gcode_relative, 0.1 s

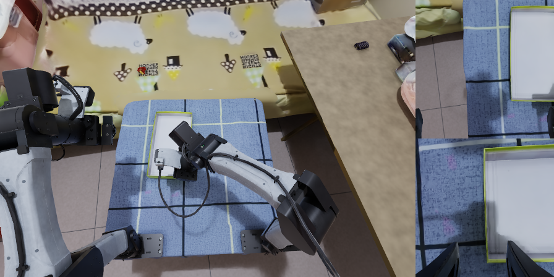R 221 78 175, 2 49 -87, 100 -5 -1, 39. L 271 271 376, 47 0 -88, -3 -100 -1, 98. Camera -1 -6 865, 44 -3 -90, -4 -100 2

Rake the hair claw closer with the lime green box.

T1 G91 G1 X-0.7 Y-0.6 Z-3.0 A-0.2 B0.3 C-0.1 S38.5
